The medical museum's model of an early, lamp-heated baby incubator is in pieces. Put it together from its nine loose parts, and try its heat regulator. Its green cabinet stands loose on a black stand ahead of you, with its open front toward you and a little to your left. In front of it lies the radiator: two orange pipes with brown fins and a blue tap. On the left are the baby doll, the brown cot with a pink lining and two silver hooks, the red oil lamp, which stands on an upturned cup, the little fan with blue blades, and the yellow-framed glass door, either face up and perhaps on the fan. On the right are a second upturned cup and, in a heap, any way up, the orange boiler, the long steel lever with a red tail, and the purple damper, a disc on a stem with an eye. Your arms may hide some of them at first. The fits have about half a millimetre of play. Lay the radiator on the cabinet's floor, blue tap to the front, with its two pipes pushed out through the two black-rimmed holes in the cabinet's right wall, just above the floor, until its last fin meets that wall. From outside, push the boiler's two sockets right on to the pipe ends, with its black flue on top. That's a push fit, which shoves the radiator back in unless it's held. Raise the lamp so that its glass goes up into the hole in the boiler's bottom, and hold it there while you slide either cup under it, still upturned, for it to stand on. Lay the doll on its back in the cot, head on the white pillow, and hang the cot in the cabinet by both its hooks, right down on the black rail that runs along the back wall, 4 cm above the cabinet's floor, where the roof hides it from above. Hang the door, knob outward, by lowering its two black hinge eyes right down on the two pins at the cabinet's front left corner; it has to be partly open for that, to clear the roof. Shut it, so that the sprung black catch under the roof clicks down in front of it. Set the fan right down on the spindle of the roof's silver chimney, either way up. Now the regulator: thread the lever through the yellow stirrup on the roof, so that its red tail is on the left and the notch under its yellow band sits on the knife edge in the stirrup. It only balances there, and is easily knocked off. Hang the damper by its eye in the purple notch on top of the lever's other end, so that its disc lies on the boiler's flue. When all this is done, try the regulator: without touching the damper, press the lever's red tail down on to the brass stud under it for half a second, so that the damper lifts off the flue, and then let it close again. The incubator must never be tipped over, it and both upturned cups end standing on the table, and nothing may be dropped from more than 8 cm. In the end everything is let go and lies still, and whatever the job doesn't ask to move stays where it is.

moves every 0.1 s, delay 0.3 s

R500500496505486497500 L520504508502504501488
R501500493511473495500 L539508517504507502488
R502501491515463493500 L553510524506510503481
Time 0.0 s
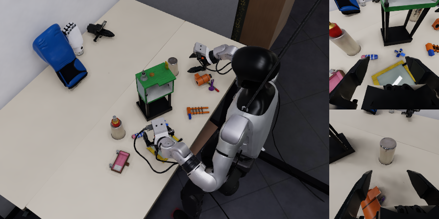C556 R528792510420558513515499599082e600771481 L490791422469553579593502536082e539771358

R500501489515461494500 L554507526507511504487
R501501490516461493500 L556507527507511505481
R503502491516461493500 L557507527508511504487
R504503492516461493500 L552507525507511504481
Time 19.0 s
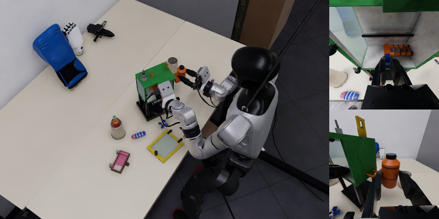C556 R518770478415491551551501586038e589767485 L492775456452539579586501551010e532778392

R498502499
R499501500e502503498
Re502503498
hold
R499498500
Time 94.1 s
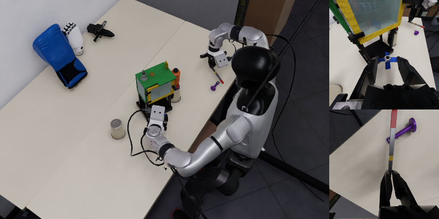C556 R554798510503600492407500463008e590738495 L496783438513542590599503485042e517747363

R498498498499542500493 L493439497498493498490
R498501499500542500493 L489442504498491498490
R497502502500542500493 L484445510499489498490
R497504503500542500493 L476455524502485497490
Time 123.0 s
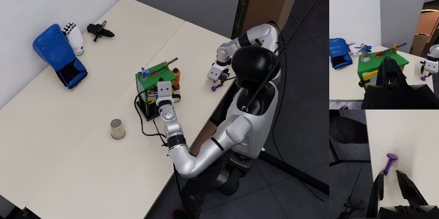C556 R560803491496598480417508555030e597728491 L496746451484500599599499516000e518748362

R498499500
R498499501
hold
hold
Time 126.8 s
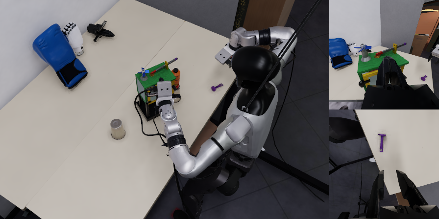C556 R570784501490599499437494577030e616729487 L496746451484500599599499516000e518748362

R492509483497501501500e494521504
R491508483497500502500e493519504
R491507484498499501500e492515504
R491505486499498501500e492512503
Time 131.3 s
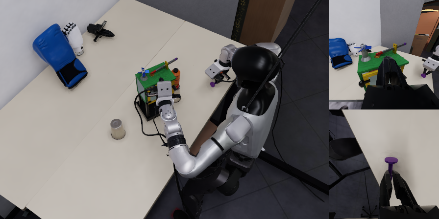C556 R559799490484598489439500579008e608751490 L496746451484500599599499516000e518748362

hold
R485491507509492508492
R470483514519484517492
R458476520527479523492
R454473521528477525492
R457473518528476524492
R459472515529475524492
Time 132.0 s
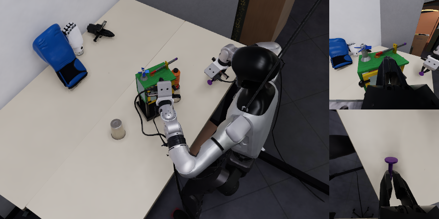C556 R553796492474597499432483571008e608750491 L496746451484500599599499516000e518748362

R464471511529474522492
R466469508530473521492
R471468504530472519492
R475468501530472518492
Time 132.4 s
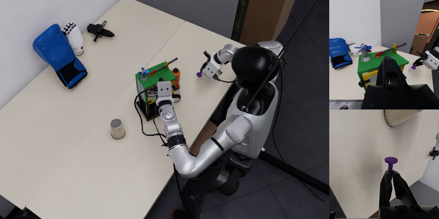C556 R540787498446582517426444538008e609748490 L496746451484500599599499516000e518748362

R479467497530472516492
R481466495531472515492
R483466492531471514492
R485467491531472513492
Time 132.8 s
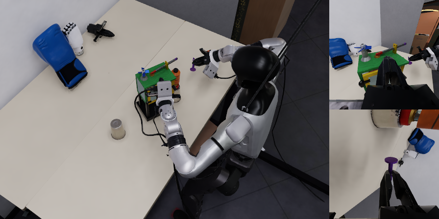C556 R531777498424561521436424491008e612743490 L496746451484500599599499516000e518748362

R487469490531472513492
R488470489531472513492
R489470488531471513492
R490472487531471513492
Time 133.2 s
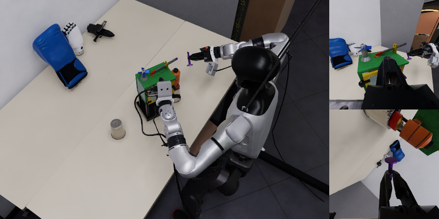C556 R526766495410541510460427444009e612737490 L496746451484500599599499516000e518748362

R493477485530472513492
R495482483529472512492
R497485479528472512492
R498487478528471513492
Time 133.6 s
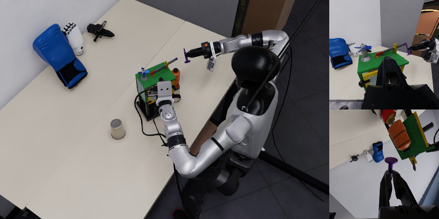C556 R522755489404525488498450413009e611736491 L496746451484500599599499516000e518748362

R496491478525474511492
R494494479523478510492
R493500486514487505492
R493504493506495502492
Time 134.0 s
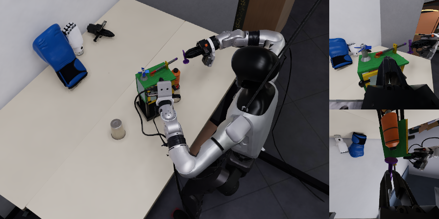C556 R521749481409518462536484408009e607739492 L496746451484500599599499516000e518748362

R494503498
R495500499e495495501
R496498500e497493501
R498498501
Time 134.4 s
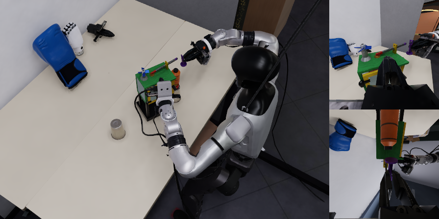C556 R519749476415519451550501414009e603742494 L496746451484500599599499516000e518748362

R499498502
R499496502
R499496502
R499497501
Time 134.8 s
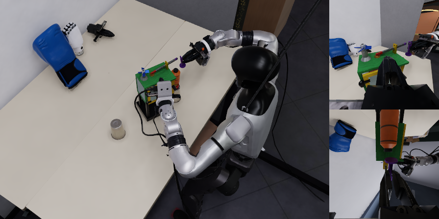C556 R518750475415520451551501414009e602740494 L496746451484500599599499516000e518748362

R499498500
R499498500
hold
hold
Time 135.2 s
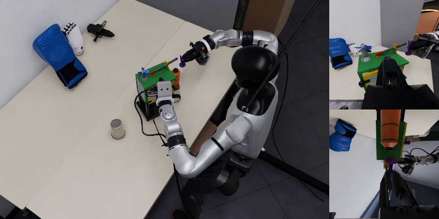C556 R518749476415519451550501413009e602740494 L496746451484500599599499516000e518748362

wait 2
R498501499
R495502499499500499492
R493503500
R493505501499501499492
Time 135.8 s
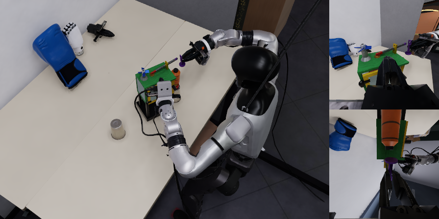C556 R518749476415518451550502413009e601740494 L496746451484500599599499516000e518748362

R496505501
R498503501e499496501
Re500495500
hold
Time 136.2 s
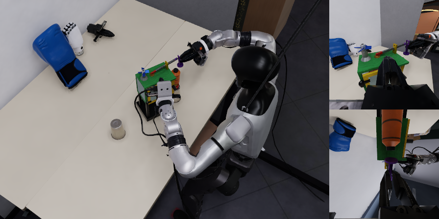C556 R515749475415518451550499413009e600742494 L496746451484500599599499516000e518748362

hold
hold
hold
hold
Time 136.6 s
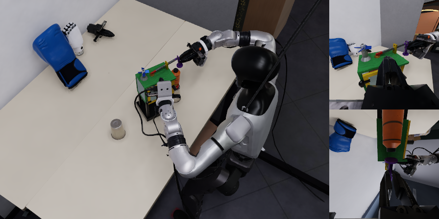C556 R515750475415518451550500413009e599741494 L496746451484500599599499516000e518748362

hold
R500501500
R499501500
R498501499
R498501498
R497500497e497494501
R497500497e497493501
R498501498
R499502499
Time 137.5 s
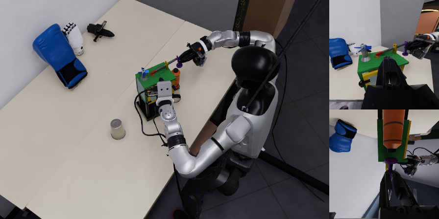C556 R515750476414518452549500413009e599741494 L496746451484500599599499516000e518748362

hold
hold
hold
hold
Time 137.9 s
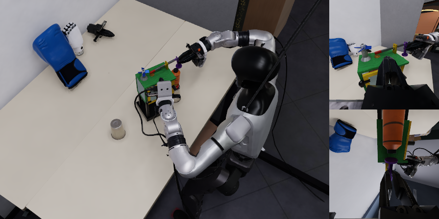C556 R514751475415518451549500413009e598739495 L496746451484500599599499516000e518748362

hold
hold
hold
R501500500
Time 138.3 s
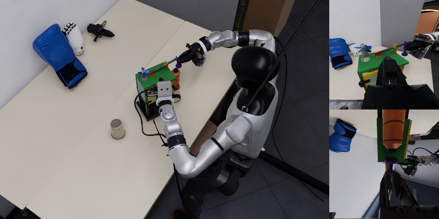C556 R514750475415518451549500413009e598739495 L496746451484500599599499516000e518748362

R502500500
R502500500
hold
hold
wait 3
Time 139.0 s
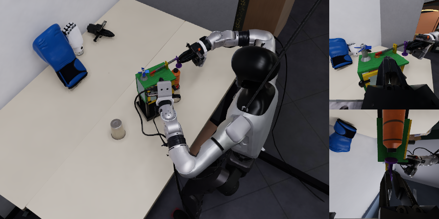C556 R514750475414518452549500413009e598739495 L496746451484500599599499516000e518748362

hold
R501499500
R502499500
R502499500
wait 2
